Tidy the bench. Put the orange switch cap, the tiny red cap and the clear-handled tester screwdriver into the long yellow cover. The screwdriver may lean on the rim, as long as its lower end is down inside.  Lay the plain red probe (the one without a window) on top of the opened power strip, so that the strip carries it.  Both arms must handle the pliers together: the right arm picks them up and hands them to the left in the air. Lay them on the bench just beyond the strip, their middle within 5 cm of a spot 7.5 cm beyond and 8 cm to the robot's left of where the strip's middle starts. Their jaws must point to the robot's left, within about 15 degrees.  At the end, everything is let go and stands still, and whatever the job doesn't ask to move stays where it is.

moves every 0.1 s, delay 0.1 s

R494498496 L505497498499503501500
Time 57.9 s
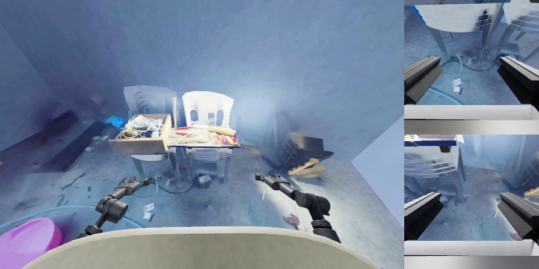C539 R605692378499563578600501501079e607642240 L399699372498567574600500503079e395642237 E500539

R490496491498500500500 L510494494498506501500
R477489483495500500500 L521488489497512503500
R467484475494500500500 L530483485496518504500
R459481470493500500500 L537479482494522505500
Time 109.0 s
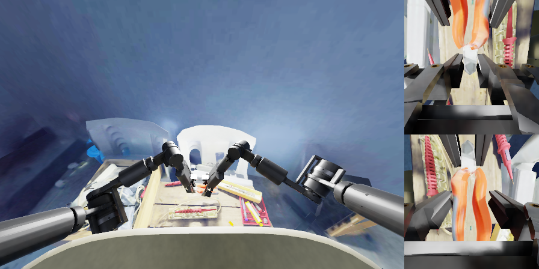C539 R501682344463593503509500600063e591605302 L487681345525597499495500400020e413611300 E500539

R500500501500500500507
hold
hold
hold
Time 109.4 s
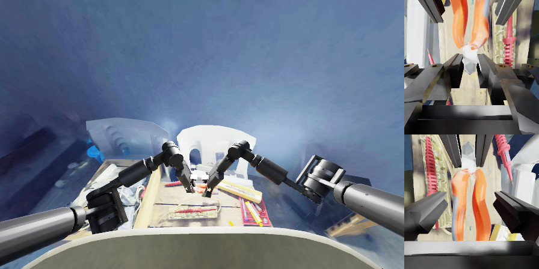C539 R501682344463593503508500600069e592605302 L487681345525597499495500400020e413611300 E500539

R503493500
R506487499
R514476495499503498500
R521468491499505497500
R530483476497513493500 L493500500
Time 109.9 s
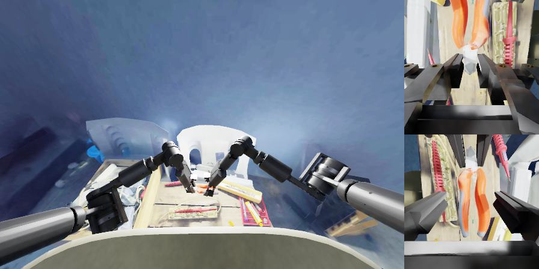C539 R506672342465594503512501599069e596604303 L487681345525597499495500400020e412611300 E500539

R538500460495521489500 L487501500
R540504455495522487500 L472503500500498500490
R540504455495522487500 L460504500
R539505455494522488500 L449506499500498501490
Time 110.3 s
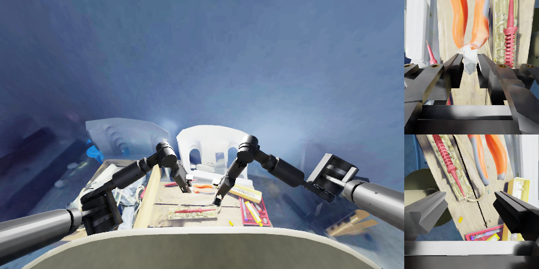C539 R523671324484599505547504588069e601606301 L476682344525597500496501400020e403614298 E500539

R539506456494523488500 L443506499500497501490
R531517465496518490500e499520485 L446512499
R523528473497512492500e501522481 L450517499500498500490
R512532484498507496500 L471524499
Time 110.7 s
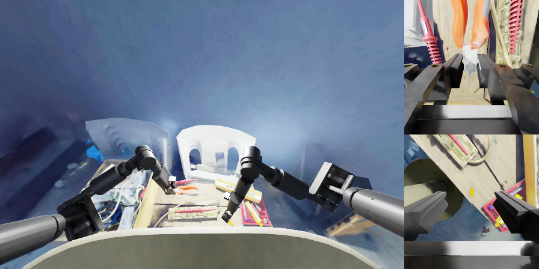C539 R537679308500600500570500571069e602612296 L453687344525597501499501400020e389618293 E500539

R503533496 L489530499
R501523500 L498524499
R501513500 L500516500
R500506500 L501513500
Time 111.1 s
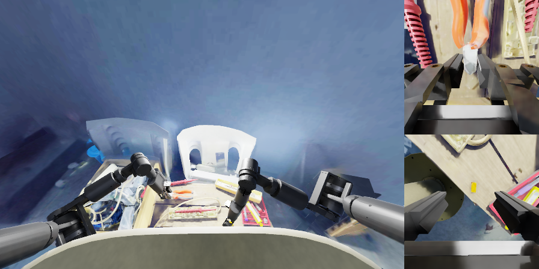C539 R537689307500600500571500570069e604616292 L450697344525597500500500400020e384621289 E500539

L500512500
L500510500
L500509499
L500505500
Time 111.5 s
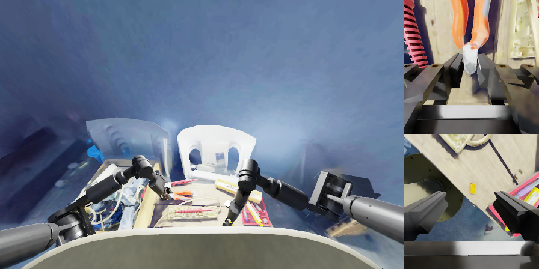C539 R537689307500600500571500570069e604617292 L450702344525597501500501400020e385622288 E500539

hold
hold
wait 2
L500499500500500500514
L500499500500500500511
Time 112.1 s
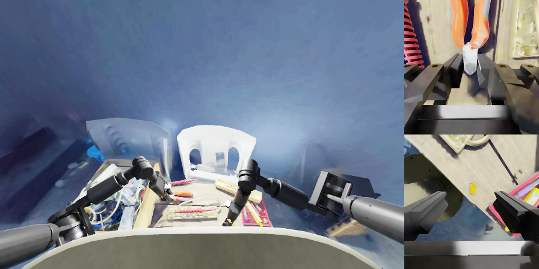C539 R537689307500600500571500570069e604617292 L450702344525597500500500400021e385622288 E500539

L501500500500500500509
L500500499
hold
hold
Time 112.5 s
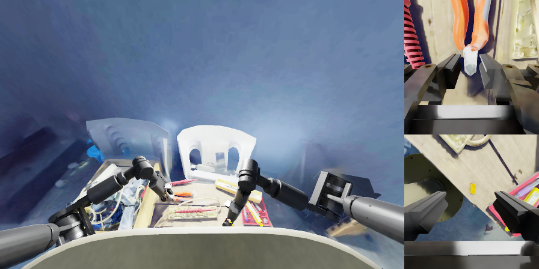C539 R537689307500600500571500570069e604617292 L450702344525597501500501400029e385622288 E500539

hold
hold
R501506501500500500460 L500492500
R501511501500499500460 L500485500
R502518501500499500470 L501468500
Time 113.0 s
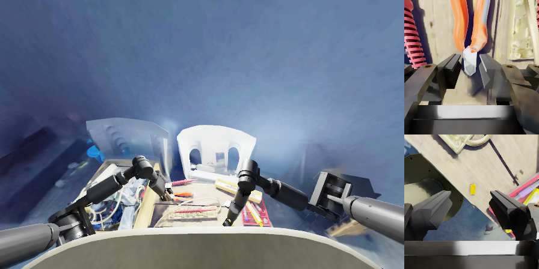C539 R537691307500600500571500571038e604617291 L451699344525597501500501400029e385621289 E500539

R503524502500500500491 L502453499
R503521501500500500507 L507446499
R501515500 L511444496
R500511500 L511453496
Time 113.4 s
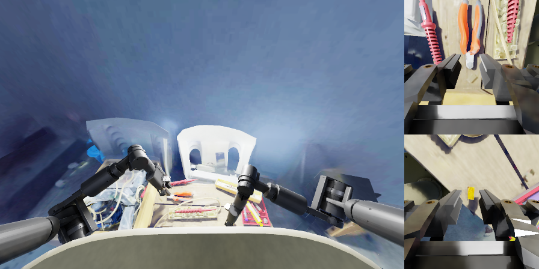C539 R538700308500600500571500571027e605619289 L453677342525597501501500400029e386616294 E500539

R500509500 L511463497
R500505500 L507475498
L504485499
L502493499
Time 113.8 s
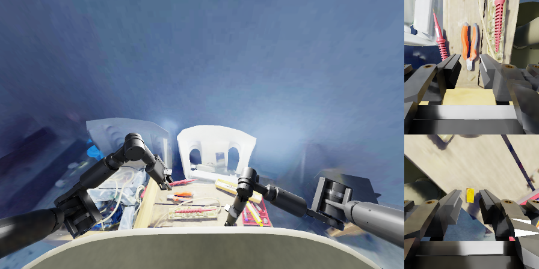C539 R538702308500600500571500571027e605620288 L456665341525597501501501400029e388612298 E500539

L501498500
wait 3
R500500499
R500501499
R500502500
R500502500
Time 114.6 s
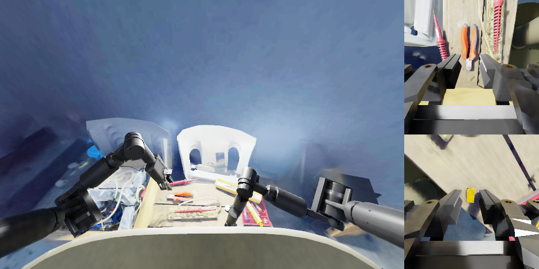C539 R538703308500600500571500571027e605620288 L457665341525597501500501400029e389612299 E500539

R500502500
R500502500
R500502500
R500502500
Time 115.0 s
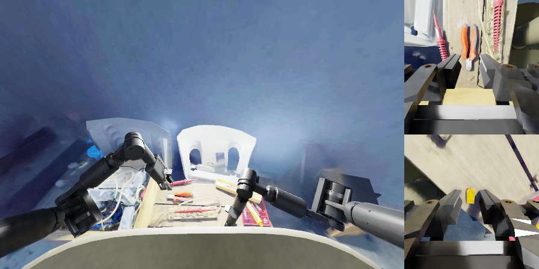C539 R538704308500600500571500571027e605621287 L457665341525597501500501400029e389612299 E500539

R500502500
R500500500
hold
hold
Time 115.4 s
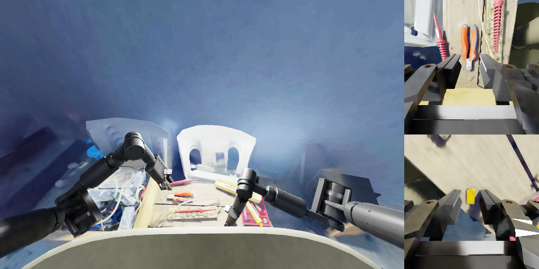C539 R538704308500600500571500571028e605621287 L457665341525597501500501400029e389612299 E500539

R500498500
R500497500
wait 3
R500499500500500500495
R500499500500500500495
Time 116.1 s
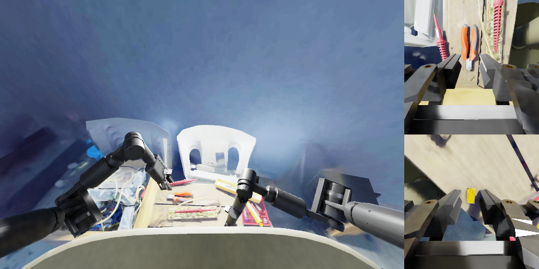C539 R538704307500600500570500571027e605621287 L457665341525597501500501400029e389612299 E500539

R500499499500500500490
R500499500500500500490
R500500500500500500490
R501500500500500500494
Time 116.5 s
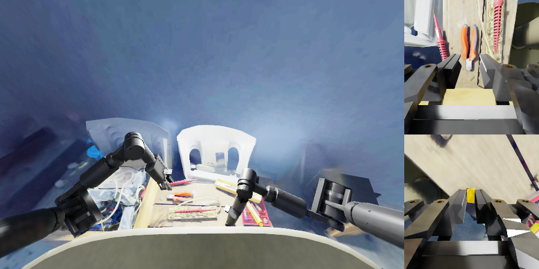C539 R538704307500600500570500571011e605621287 L457665341525597501500501400029e389612299 E500539

R500500500500500500495
R500500500500500500495
R500500500500500500495
R500493500500500500505
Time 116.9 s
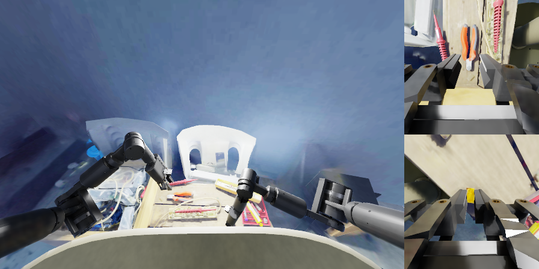C539 R538704307500600500570500571011e605620288 L457665341525597501500501400029e389612299 E500539

R500485500
R500470500
R500456501
R499461514502508500500
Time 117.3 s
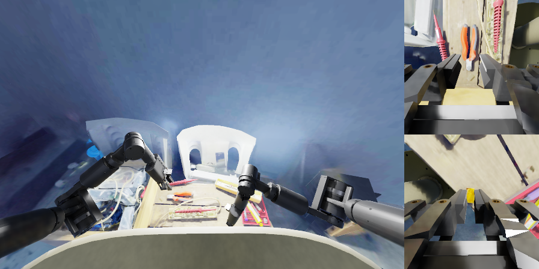C539 R539692307501600499570500571011e605618290 L457665341525597501500501400029e389612299 E500539

R498470527504516501500
R496486539506522502500
R496500547508527501500
R496505548508528501500e483505497
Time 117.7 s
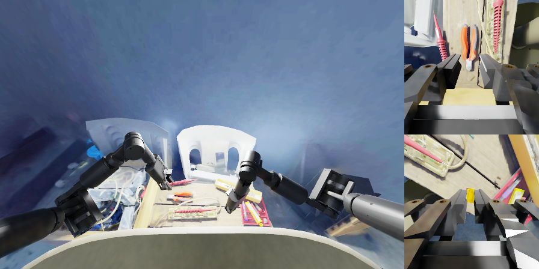C539 R538685323500600509590496543011e601615294 L457665341525597501500501400029e389612299 E500539

R495505548507527502500e480505497
R496505548507528502500
R496504548508528501500
R496504546508526501500
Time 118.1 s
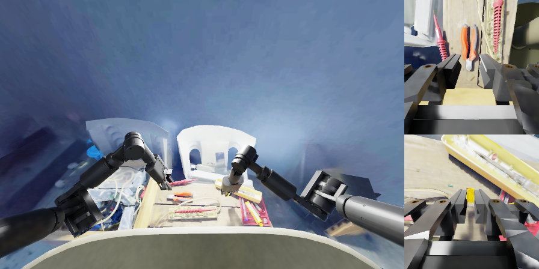C539 R536688344504598519600496500011e592615294 L457665341525597501500501400029e389612299 E500539

R495504545507525502500
R496503537505521501500
R497502529505517501500
R498501519503511501500
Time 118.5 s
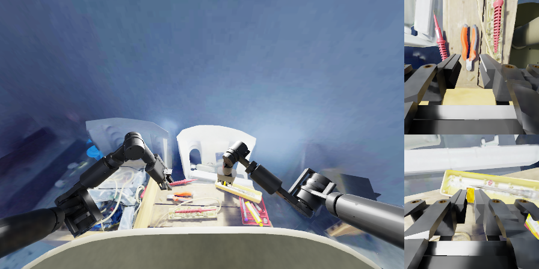C539 R535689360510596526594499467011e582613295 L457665341525597501500501400029e389612299 E500539

R498500511502506500500
R499499505
hold
hold
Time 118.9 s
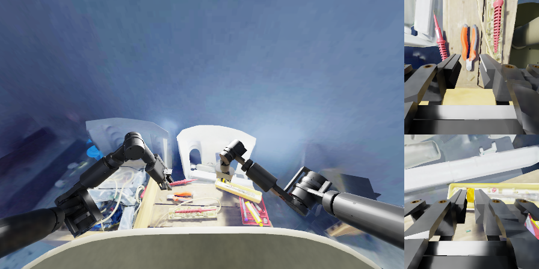C539 R534689363511596527592500462011e579611296 L457665341525597501500501400029e389612299 E500539

hold
R500507502
R500515503499499500500
R500517502
R499518502
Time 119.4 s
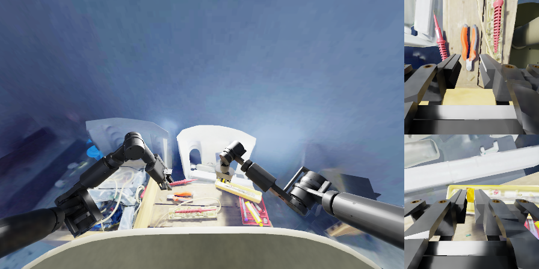C539 R535694365511596527593500462011e578611296 L457665341525597501500501400029e389612299 E500539

R499515501
R500512500
R500506500
hold
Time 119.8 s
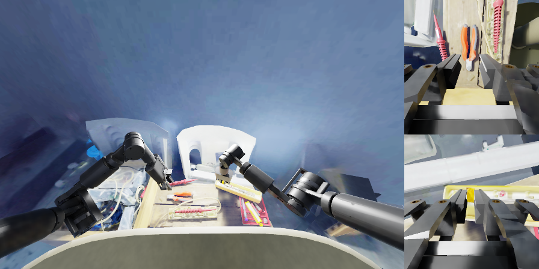C539 R535699365511596527593500462011e577611295 L457665341525597501500501400029e389612299 E500539

hold
hold
hold
R500500500500500500514
R500499500500500500513
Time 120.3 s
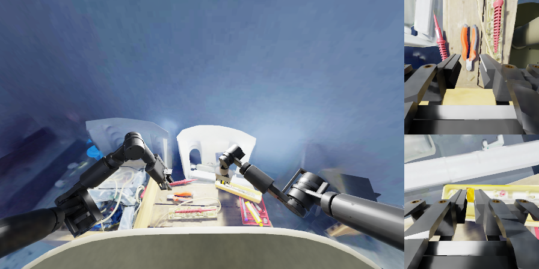C539 R535699365511596527593500462013e577611295 L457665341525597501500501400029e389612299 E500539

R500499500500500500510
hold
hold
hold
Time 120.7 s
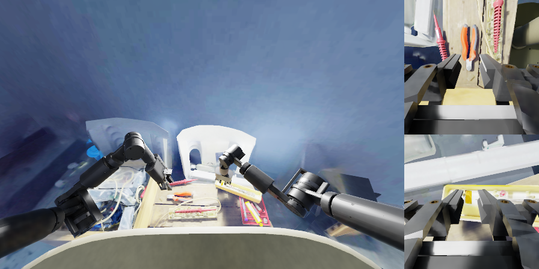C539 R535699365511596527593500462022e577611295 L457665341525597501500501400029e389612299 E500539

R500492500
R500485500
R502469498
R503454495
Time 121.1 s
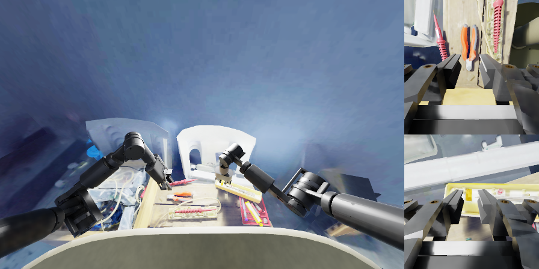C539 R534692364511596526593499463022e580612295 L457665341525597501500501400029e389612299 E500539

R514459479503499499500
R523468464506498498500
R523479464504498498500
R520485470503499498500
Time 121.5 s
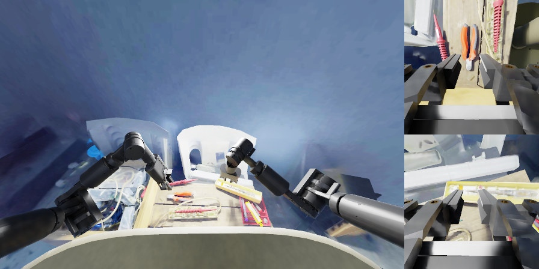C539 R541676353512594533593501464022e589615294 L457665341525597501500501400029e389612299 E500539

R514491480
R509495488502499499500
R505498494
R501500499
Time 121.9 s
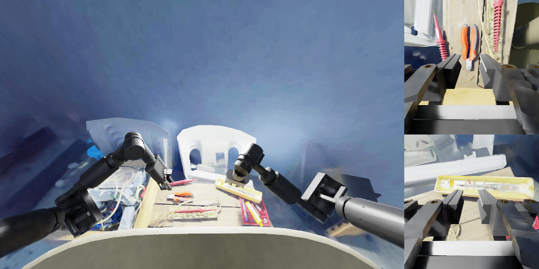C539 R545673346513593536594500466022e595617292 L457665341525597501500501400029e389612299 E500539

hold
hold
hold
hold
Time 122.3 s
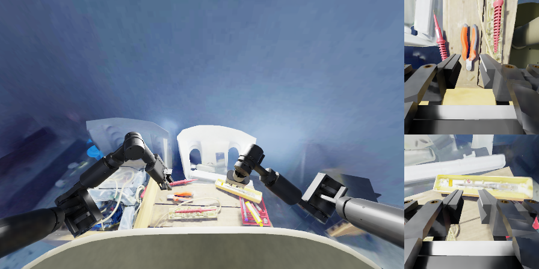C539 R545673347513593536594500466022e595617292 L457665341525597501500501400029e389612299 E500539

hold
hold
hold
hold
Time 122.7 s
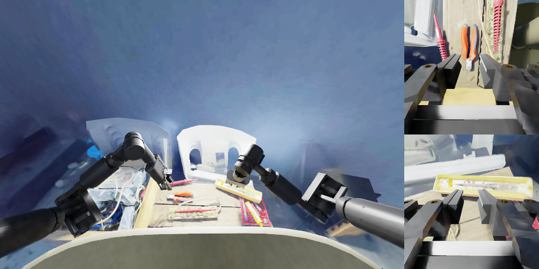C539 R545673347513593536594500466022e595617292 L457665341525597501500501400029e389612299 E500539

hold
hold
hold
hold
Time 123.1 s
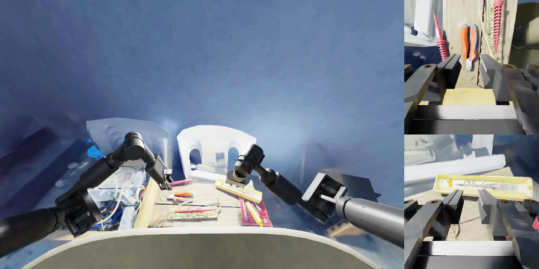C539 R545673347513593536594500466022e595617292 L457665341525597501500501400029e389612299 E500539

hold
hold
hold
hold
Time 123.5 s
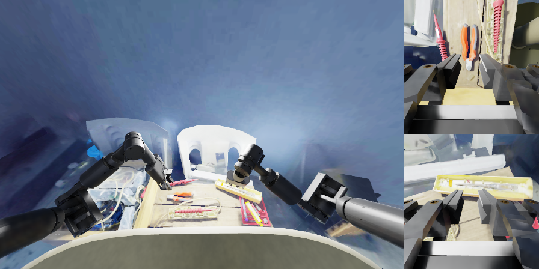C539 R545673347513593536594500466022e595617292 L457665341525597501500501400029e389612299 E500539

done
